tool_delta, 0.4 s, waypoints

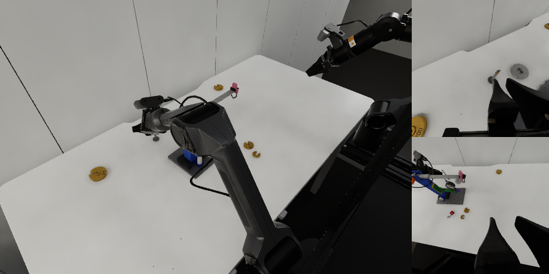R 347 406 737, -56 76 33, 60 9 79, 39. L -184 598 672, -20 70 68, 96 2 26, 22. Camera 686, 0 69 72, 100 0 0

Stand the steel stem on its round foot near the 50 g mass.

R500500500500500500501 L490498513499499499501
